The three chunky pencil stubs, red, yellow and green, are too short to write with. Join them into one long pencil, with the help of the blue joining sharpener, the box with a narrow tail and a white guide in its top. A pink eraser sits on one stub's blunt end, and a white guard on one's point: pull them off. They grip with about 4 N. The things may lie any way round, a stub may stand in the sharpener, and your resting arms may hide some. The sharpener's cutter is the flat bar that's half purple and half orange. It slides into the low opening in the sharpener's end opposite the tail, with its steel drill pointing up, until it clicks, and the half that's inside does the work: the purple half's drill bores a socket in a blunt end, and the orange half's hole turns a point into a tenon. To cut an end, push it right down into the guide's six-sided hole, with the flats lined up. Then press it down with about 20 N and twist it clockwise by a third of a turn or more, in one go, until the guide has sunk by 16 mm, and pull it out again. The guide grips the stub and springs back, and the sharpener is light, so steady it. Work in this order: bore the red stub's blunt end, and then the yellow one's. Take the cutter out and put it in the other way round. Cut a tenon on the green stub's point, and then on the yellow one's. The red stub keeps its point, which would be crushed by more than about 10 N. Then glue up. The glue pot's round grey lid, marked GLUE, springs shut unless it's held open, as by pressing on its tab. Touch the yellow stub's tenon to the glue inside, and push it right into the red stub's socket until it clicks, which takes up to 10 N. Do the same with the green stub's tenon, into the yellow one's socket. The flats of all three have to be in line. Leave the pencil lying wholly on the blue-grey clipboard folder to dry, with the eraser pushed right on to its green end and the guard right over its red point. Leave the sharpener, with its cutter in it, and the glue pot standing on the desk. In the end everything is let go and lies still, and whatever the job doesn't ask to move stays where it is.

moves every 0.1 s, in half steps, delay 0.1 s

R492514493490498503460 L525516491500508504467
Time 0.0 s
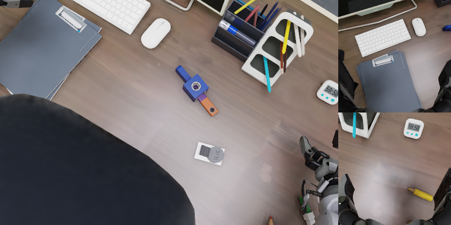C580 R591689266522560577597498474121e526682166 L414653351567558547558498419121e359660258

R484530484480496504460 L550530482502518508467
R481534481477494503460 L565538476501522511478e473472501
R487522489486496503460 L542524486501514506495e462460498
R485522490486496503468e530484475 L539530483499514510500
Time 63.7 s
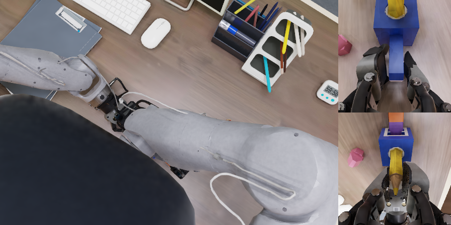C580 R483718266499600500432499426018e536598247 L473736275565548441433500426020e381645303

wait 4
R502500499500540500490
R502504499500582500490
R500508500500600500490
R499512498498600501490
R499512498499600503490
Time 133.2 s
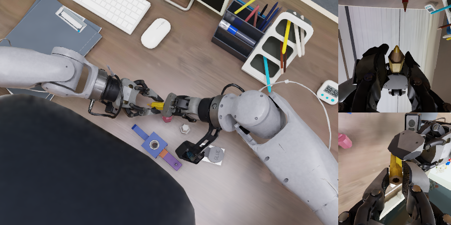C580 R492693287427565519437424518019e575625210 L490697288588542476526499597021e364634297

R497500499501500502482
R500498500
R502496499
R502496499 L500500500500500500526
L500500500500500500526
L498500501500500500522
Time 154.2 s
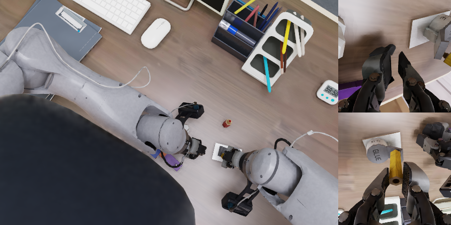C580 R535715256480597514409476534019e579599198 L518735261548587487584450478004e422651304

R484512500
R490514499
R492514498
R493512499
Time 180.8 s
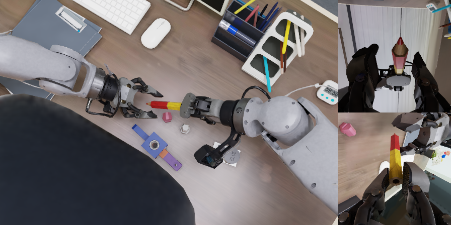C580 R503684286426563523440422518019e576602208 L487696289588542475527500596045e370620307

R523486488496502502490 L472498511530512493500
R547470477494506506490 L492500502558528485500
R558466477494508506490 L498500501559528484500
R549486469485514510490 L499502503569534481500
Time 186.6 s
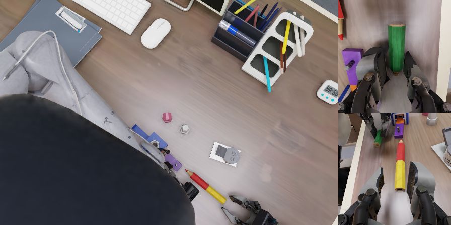C580 R533724226420521557560513579035e578634170 L490740240519597483434500424020e424652302

R500438516517482486500e499464457 L496498502498500501481
R503444521517488489500e497472461
R502462524517492489511 L499468503497496495490
R489476522516488487511 L501438502496492488490
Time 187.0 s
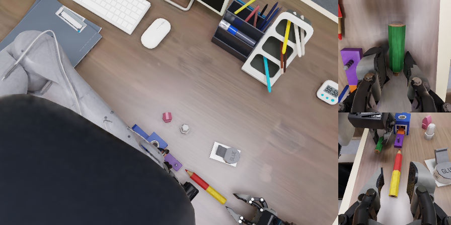C580 R533715228417523551553502585037e578628164 L489739240520596482435499424020e423651303

R487474530520486487507 L504424503494490485490e454490516
R486474533520484487500 L505426513490490482490e439488517
R484476534519484485500 L503428523490486481490
R485478531519486485500 L503436526490488482490
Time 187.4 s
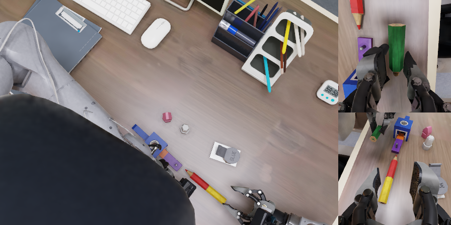C580 R531711233415526545543487589045e579627165 L489726241531593479440501420020e413648306

R483476532521484484500 L501444540490488478490
R481476536523480483500 L501452556488484474490
R485478531517484489500 L498468551493486483490
R484478529516486487500 L499474553493488483490
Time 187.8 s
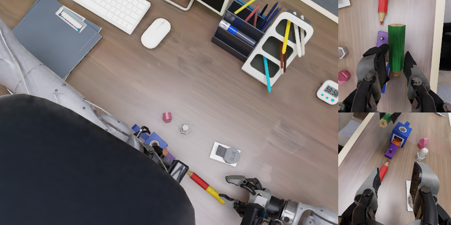C580 R528707239413529539530470591045e580625167 L489716249546585476448504414020e398643309

R480478531520482482500 L501472561488486477490e412476489
R482476530518484488500 L496482559490486482490e426482485
R485478531518484488500 L495482557490486482490
R481480533521482484500 L498474563490484478490
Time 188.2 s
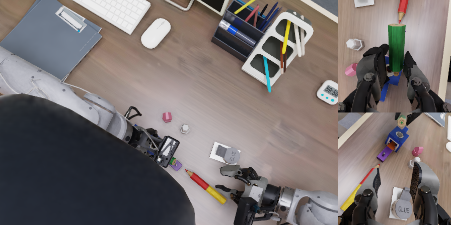C580 R525704244412534533517458589045e580624170 L489711259560576474456503410020e384638308

R484478529518486488500 L497484561493486483490
R483478527517484486500 L497484556491486484490
R480478531520482482500 L499476564489484479490
R482476530518486488500e502500512 L496482559493486483490
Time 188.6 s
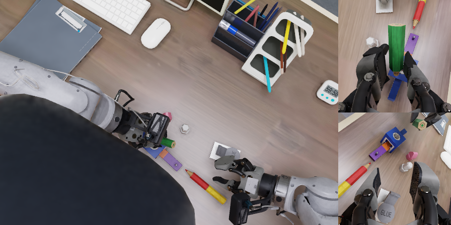C580 R522701249413540528502446584045e581623173 L489707270572564475465502406020e374634305

R484478529518484488500e500502513 L496484559493486483490
R482482530519482485500 L498476563488486477490
R480480527516484487500 L496484559491488484490
R479478529519484485500 L497496531497494495490
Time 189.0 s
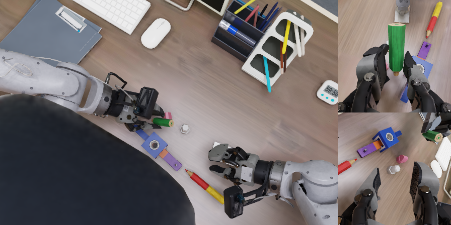C580 R519698255414545524487436576045e581622177 L489703281583552478474500403020e368630302

R479476537524480480500 L500496509e494506494
R475468543527476479500 L500498504e494506494
R474468544527474479500 L500500504
R474470544527474479500
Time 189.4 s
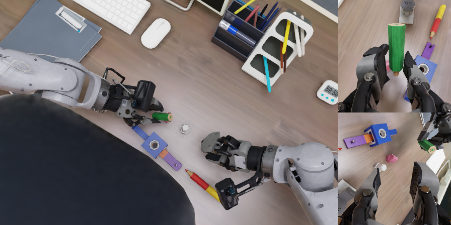C580 R515694262418554519468429563045e582620183 L488702283584550478475499403020e367630301

R474470544527476479500 L502498504
R473470542527476479500
R473468542527474479500
R469472544527474479500
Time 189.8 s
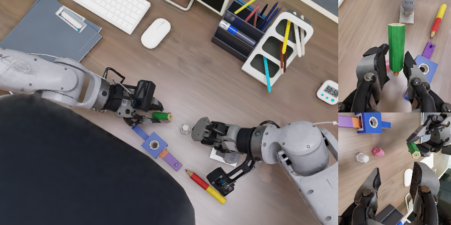C580 R510689270424563517448426542045e581617191 L488702283584550478475499403020e367631301

R468478542525478479500e493492545
R475486525516486487500e495498528
R475500513509492495500
R476514511504494495500
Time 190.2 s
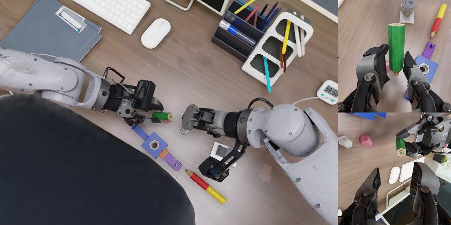C580 R506686277430569517435428524045e580615198 L488702283584550478475499403020e367631301

R475514509503494496500
R480512509503496496500
R485510506504496498500
R487508505
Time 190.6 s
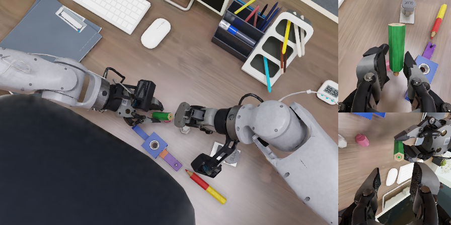C580 R501688279431570517433429520045e579616202 L488702284584550479475499403020e367631301

R491506505502498499500
R491506505
R491506505501498497500
R490506503503498496500
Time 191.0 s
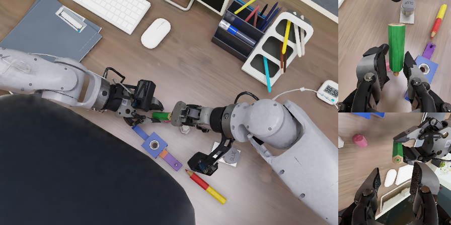C580 R500689280431570517432429519045e578616204 L489702284584550478475499403020e367631301

R492504502
R495502498
hold
hold
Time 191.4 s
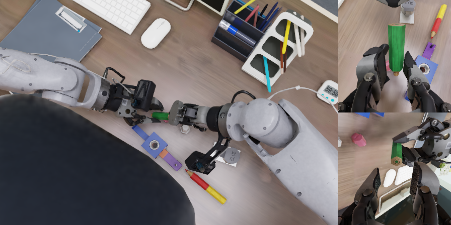C580 R498690281432571517431430518045e578617206 L489702283584550478475499403020e367631301

hold
R485512501499500503494
R472524504500502504494
R465532503
R465534503
R479522503500498500460
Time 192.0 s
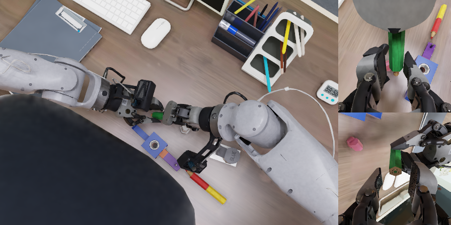C580 R493694282431570518433428518040e577620208 L489702283584550478475499403020e367631301

R493508499500498500460
R500502500500500500473
R500500500498500501482
R500500500498500501482
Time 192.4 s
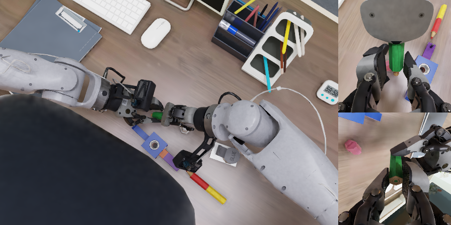C580 R492696282431570518432429518019e576621210 L489702284584550479476499403020e367631301

R500500500500500500482
R502498499
R504496498
R504496498 L500500500500500500527
L498502501500500500527
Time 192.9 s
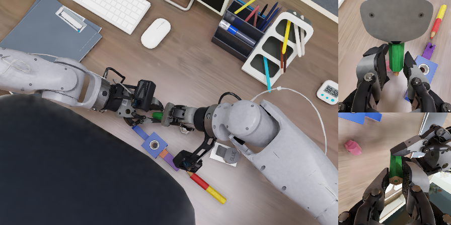C580 R492696282431570518432428518019e576621210 L489702283584550478475499403021e367631301

L498502501500500500522
L498502501500498500505
hold
hold
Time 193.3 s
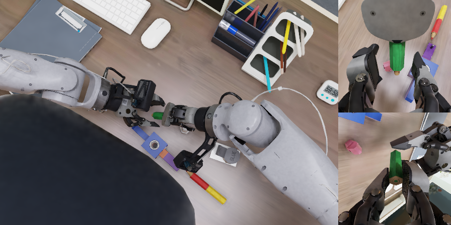C580 R492696282431570518432429518019e576621210 L489702284584550479476500403045e367630301

hold
L471502505495496503500
L444502510490490507500
R516486496 L475510500484480513462
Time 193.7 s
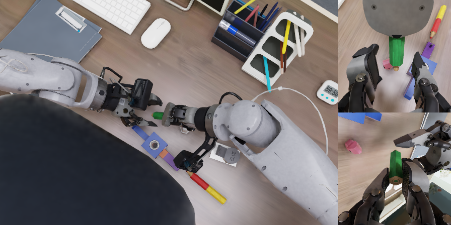C580 R492696282431570518432429518019e576620209 L485702284584551480478497402045e366630301

R534472491 L523512483478476514462
R549478489499502494490 L548510467473476513474
R553490485500504491490 L551510472474476514494
R552506479498504488490 L553510471475476513500
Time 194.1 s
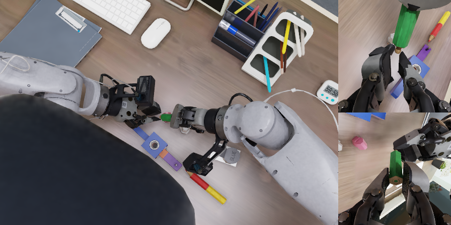C580 R498692280432571517431430518019e578618205 L488705282581557487497481402005e367632301

R551516477498504488490 L554508473475474513500e544556501
R549518478498504488490 L552508470474474514500e546560498
R551520477497504486490 L553508471473474513500
R551518477497504486490 L554510473475476513500
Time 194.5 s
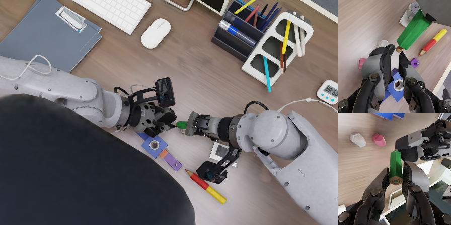C580 R508695275439577518425437521019e580615199 L498707277577564492519465409005e377643302

R551518477498504488490e507502467 L553512476475476513500
R551518477498504488490e507504467 L554510473475474513500
R548518476496504488490 L553512476474474514500
R547520477496504488490 L554510473474474514500
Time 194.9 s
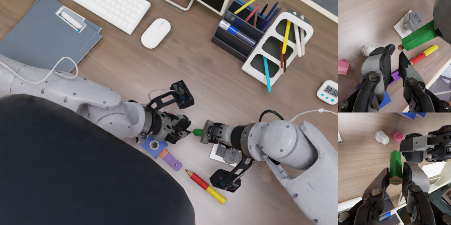C580 R519699270447583517420444523019e581615193 L508710273571570494540453421005e389653300

R549520478497504486490 L554510478475472513500
R550518475497504486490 L554510473475474513500e564554458
R548518476498504488490 L552512474474474514500e565550451
R549518478498504488490 L552512474474474514500
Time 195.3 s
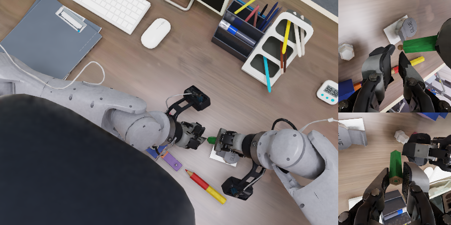C580 R528703266455588517416453526019e582614188 L518712268564577495559446440005e402662294

R550520475498504488490 L553512476474472514500
R550518475497504486490 L553514476476472515500
R550518475495504487490 L550518482480472522500
R549518478498504488490 L538536491491478534500e637396572
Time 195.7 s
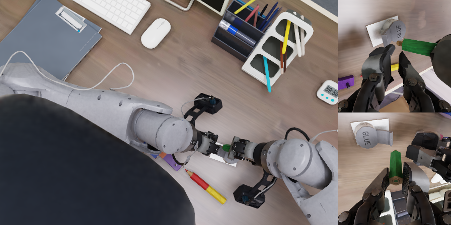C580 R538707261464592516412461529019e582613183 L528714262559580490572442462005e416664292

R551520477498504488490e499508473 L533552498499480544500e651392548
R547518477498504488490 L520542507505486534500e616412530
R536514483497504490490 L510522515509492520500e572436520
R528512485498504492490 L504506516507500505500
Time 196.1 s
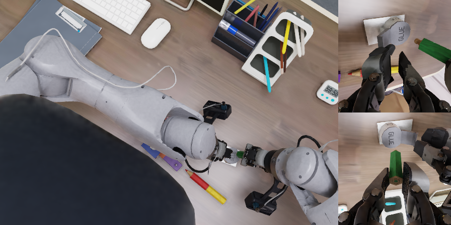C580 R547710257473595515410469531019e582614179 L532720260544590492585456472005e434651299

R519506492 L503500505
R517506493500502496490 L501502502
R517506493 Le517468514
R516506491498502496490 Le520458516
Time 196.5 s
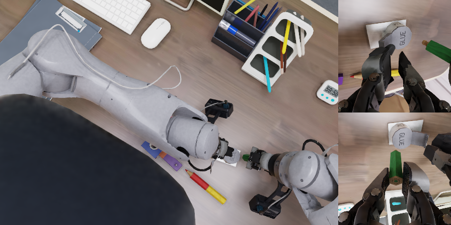C580 R551711255476596515409473532019e582614177 L533721261543590493586457471005e437647301

R515504494 L500500509
R514504497500502496490 L500500504
R513506495
R512504496 Le519464510
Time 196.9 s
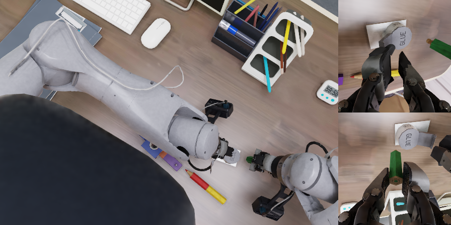C580 R554712253478597514409475533019e582614176 L533721261543590494586457471005e439641303

R510504497499500498490e500488504 Le524454510
R510504497e500486509 L500498509
R506500499 L498500505
hold
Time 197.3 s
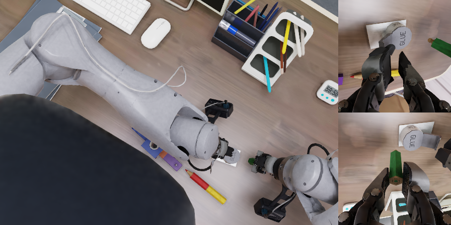C580 R555713252479597514409476533019e582612176 L533721261543590494586457471005e442636304

hold
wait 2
L500512500
L500524500
L499534498502498499500
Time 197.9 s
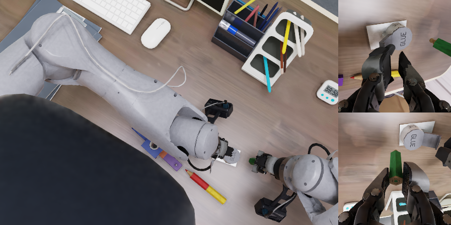C580 R555713252479597514409476533019e582612176 L533722261543590494586457471005e442637304

L497536495
L494528497e510494497
L491520500e508486502
L489518506
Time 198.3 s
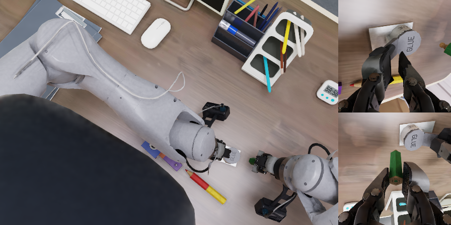C580 R555713252479597514409476533019e582612177 L532727261544590495585456472005e443638303

Re499490507 L489518506
Re500488509 L489522506
L488526504
L490524503
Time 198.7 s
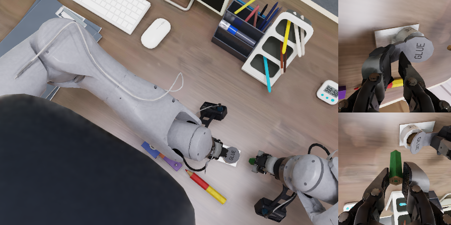C580 R555713252479597514409476533019e582611177 L531730261544590495585456471005e443638303

L494522501
L497520499
L499518498
L499512498
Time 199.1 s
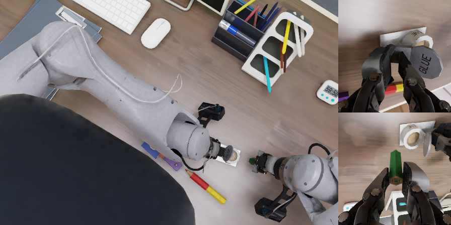C580 R555713252479597514409476533019e582610178 L530734262544590495585457471005e443639302

L499508498
R477506508
R460510515
R462510509
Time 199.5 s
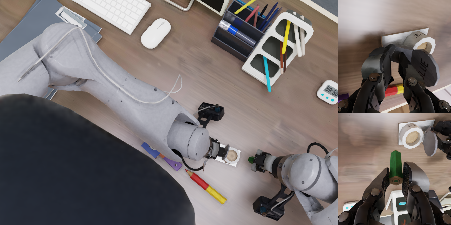C580 R553713254480597514409476534019e582610179 L530735262543590495586457471005e443640301

R470510507499498498490
R473512505
R469512506
R478510505
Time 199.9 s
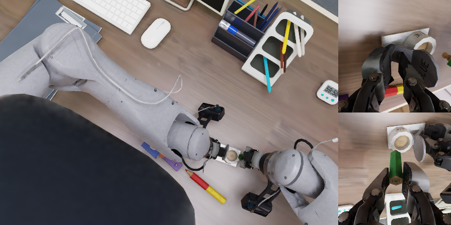C580 R548716255481597514409477533019e582611183 L530735262543590495586457471005e443640301

R486510503
R492512502
R494514501
R494512501
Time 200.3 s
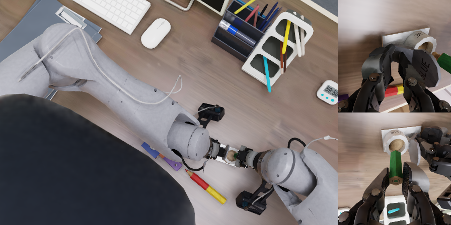C580 R545718256480597514408477533019e582613186 L530735262543590495586457471005e443640301

R494510501
R496510500
R496510500
R498506501
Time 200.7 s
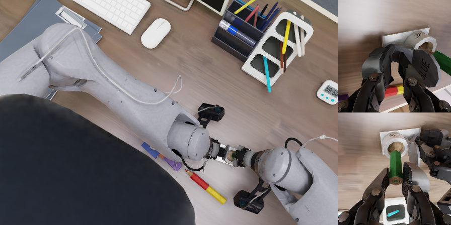C580 R544720256480597514408477533019e582613187 L530735262543590495586457471005e443640301

hold
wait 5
R499502498
R499504498
R500506500
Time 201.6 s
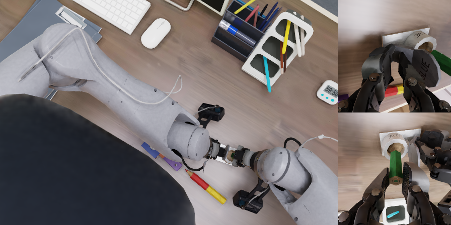C580 R544720256480597514409477533019e582614188 L530735262543590495586457471005e443640301

R500506500
R500506500
R500506500
R500506500
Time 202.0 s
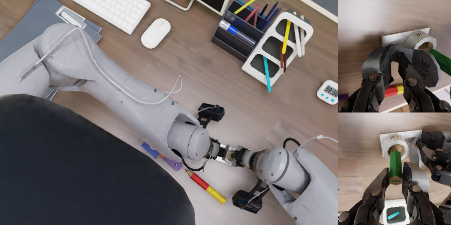C580 R544721256480597514409477533019e582614188 L530735262543590495586457471005e443640301

R500506500
R499506498
R499506498
R499508498
